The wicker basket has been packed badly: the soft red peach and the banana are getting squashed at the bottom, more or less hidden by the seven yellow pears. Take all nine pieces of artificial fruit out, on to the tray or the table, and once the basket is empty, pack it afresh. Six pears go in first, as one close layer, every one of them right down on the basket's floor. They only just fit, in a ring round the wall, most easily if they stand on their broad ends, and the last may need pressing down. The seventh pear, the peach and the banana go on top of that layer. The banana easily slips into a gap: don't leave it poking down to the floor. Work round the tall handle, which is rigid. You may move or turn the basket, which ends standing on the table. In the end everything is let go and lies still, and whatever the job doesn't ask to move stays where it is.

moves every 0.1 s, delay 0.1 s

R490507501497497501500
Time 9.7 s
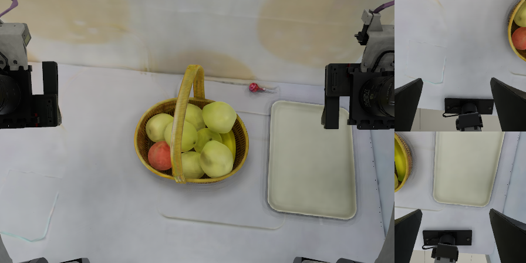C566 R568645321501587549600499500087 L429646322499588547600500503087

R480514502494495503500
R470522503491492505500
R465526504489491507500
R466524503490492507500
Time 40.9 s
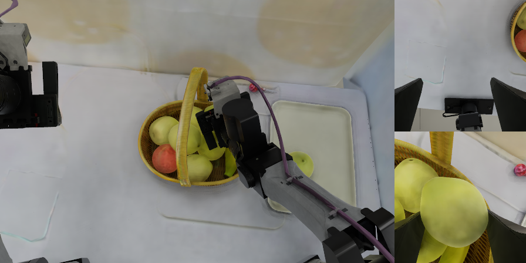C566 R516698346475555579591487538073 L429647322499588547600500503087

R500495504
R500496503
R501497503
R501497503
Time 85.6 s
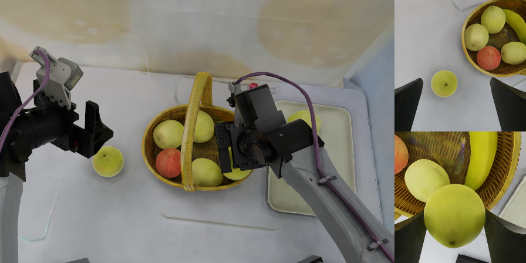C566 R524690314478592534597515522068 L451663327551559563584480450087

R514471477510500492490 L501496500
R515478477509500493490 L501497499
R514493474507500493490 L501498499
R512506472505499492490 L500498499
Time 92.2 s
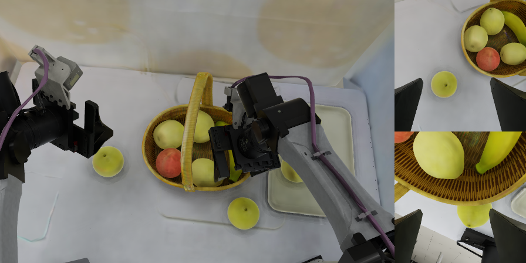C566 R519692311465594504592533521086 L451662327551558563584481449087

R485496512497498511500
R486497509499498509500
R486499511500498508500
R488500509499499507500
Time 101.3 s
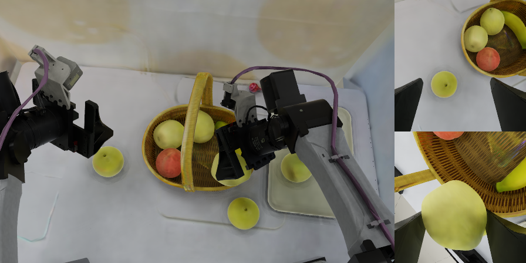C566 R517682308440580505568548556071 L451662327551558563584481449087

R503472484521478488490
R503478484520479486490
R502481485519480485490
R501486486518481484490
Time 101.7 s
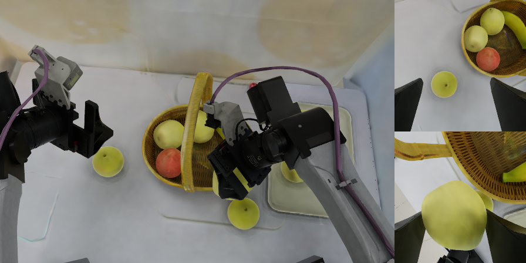C566 R516678298449586501556532576071 L451662327551558563584481449087

R500488488518482483490
R499491490517483483490
R499493492517484483490
R498495494517485483490
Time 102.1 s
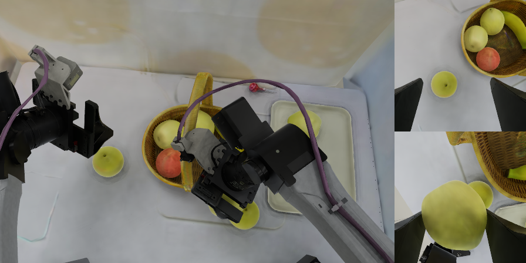C566 R514678290464593500540515590071 L451662327551558563584481449087

R497497496516486482490
R496500498516487482490
R495503501515488482490
R494505503515489481490
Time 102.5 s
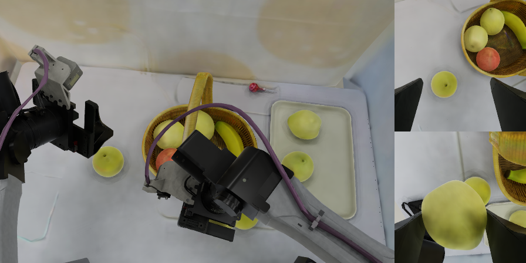C566 R510682284484599505519498598071 L451662327551558563584481449087

R494506504515490481490
R493507507516490482490
R493507509516490483490
R493508510516490482490
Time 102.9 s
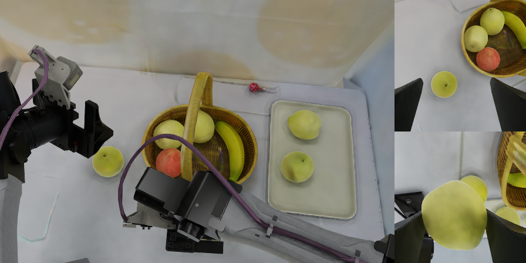C566 R508687282501599512503488599071 L451662327551558563584481449087

R492510511516489482490
R491511512516489482490
R491511514516488483490
R490514515517488483490
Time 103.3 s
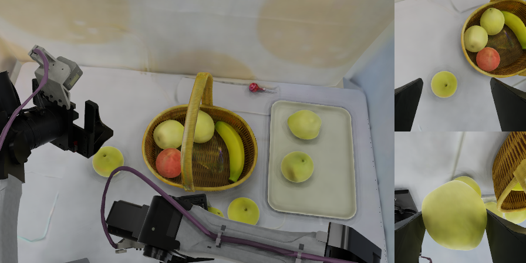C566 R506696281523594524483480596071 L451662327551558563584481449087

R489516516517487484490
R489518516516487485490
R492517516514489487490
R495511515512491490490
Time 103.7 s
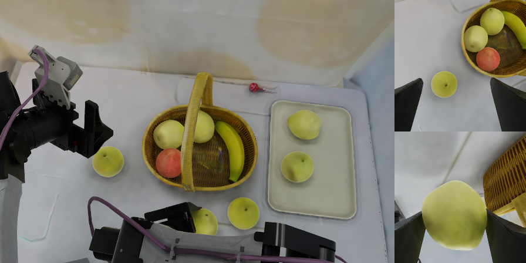C566 R503703283532588535470474592071 L451662327551558563584481449087

R498509513510493492490
R498508512508493494490
R499508511507494494490
R500506510506494494490
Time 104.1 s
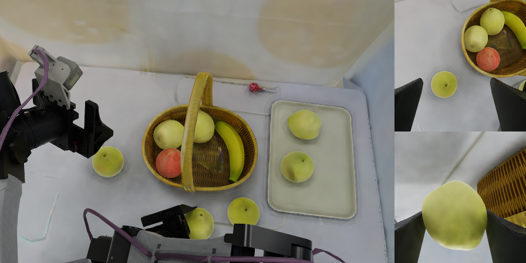C566 R502708284536584541465472589071 L451662327551558563584481449087

R500503509506495495490
R499503508505495497490
R499504508505496497490
R500504508505496497490
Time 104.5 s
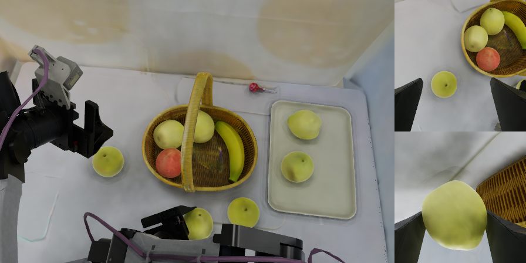C566 R501711285537583542462472588071 L451662327551558563584481449087

R501502508505496497490
R501499507505496497490
R500497507504497498490
R500497507504497498490
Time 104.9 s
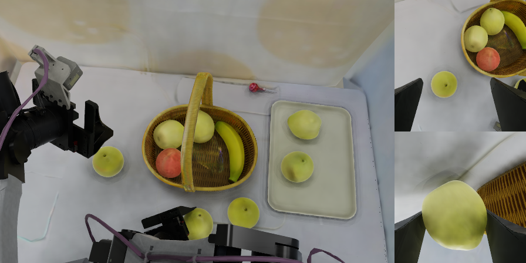C566 R502712285537582543462471588071 L451661327551558563584481449087

R500497507504497498490
R500497507504497498490
R500497507504497498490
R500497507504497498490
R500497506504497498490
R500498504503498499490
R500499503
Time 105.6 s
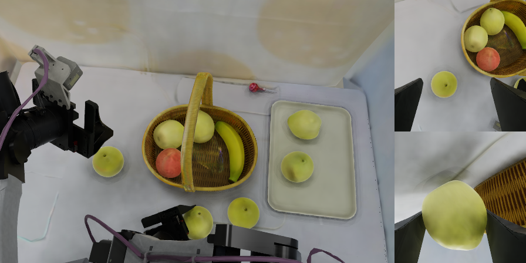C566 R502711286537580546459469586071 L451661327551558563584481449087

hold
hold
hold
hold
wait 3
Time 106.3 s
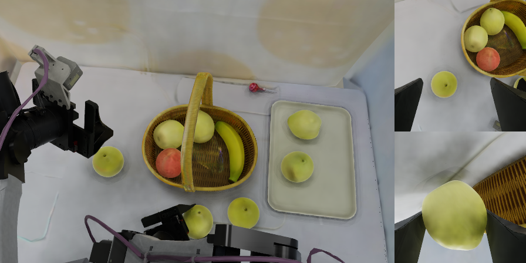C566 R502711287537580547459469586071 L451661327551558563584481449087

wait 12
R500499499500500500517
R500500499500500500517
R499500500500500500513
R500500500
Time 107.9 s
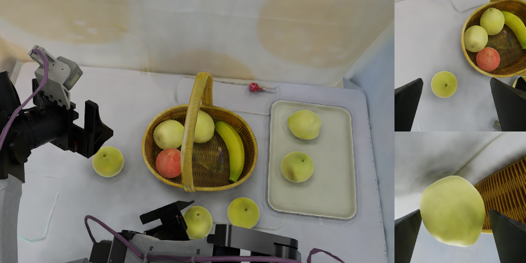C566 R502711287537580547459469586086 L451661327551558563584481449087

R500500499
hold
R498490495500501501500
R496480490500502502500
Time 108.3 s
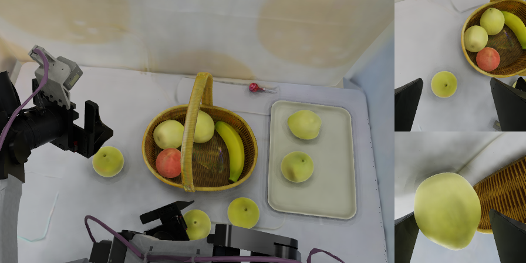C566 R502711287537580547458469585086 L451661327551558563584481449087

R499468489500505509500
R498460491501509518500
R506457497501513525500
R514460500500516527500
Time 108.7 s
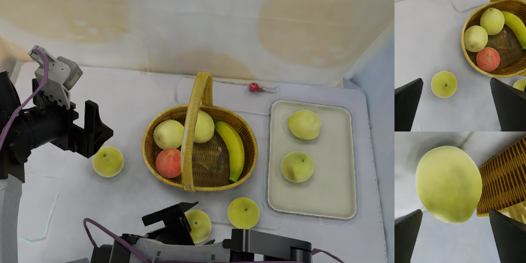C566 R503701284532582548463464586086 L451661327551558563584481449087

R523467504499517525500 L505506499497501502500
R530474507498518523500 L510511498494503504500
R531478508498518523500 L517521497488505508500
R531479509498517523500 L520528498484506511500
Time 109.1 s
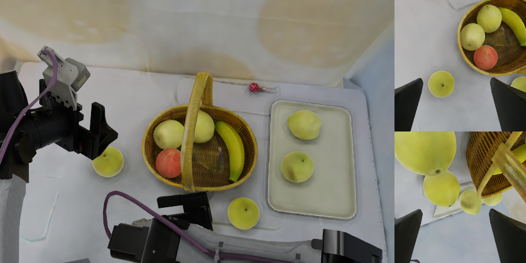C566 R512690288518587545487457589086 L456664325553563557582480446087

R528480510498516524500 L521531499482507513500
R527481511498515524500 L520530499482506514500
R525482511497513523500 L520529499482506515500
R524483512497511523500 L520528499483506515500
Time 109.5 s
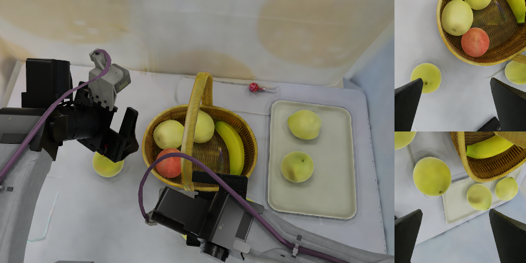C566 R522683293504589545516455588086 L466674323550579535577478440087

R522484512497510523500 L521528500483506515500
R521485513497509523500 L521528500483506515500
R517485513497508524500 L520528500484505513500
R515486514497507524500 L519527500485505512500
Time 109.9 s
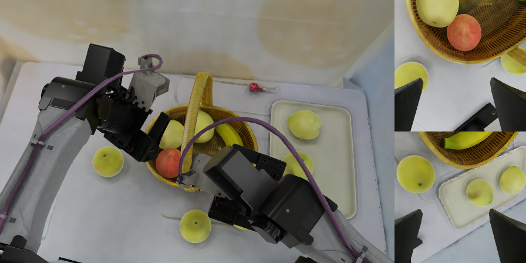C566 R534677301490588546544462581086 L476684322539591511573476436087

R511485514498506525500 L516527500488503510500
R508482515499505526500 L514528501491502508500
R505479517501505528500 L509526501495500506500
R503474520503505529500 L507524503498499504500
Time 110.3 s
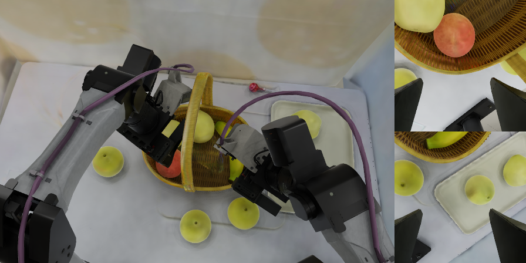C566 R541676306481587545561474575086 L481690321533594501572475435087

R501470522505505529500 L502518502498499503500
R500469523506505529500 L498517496496499503500
R500470524506506529500 L496516495495499503500
R500469524506506528500 L496514495496499503500
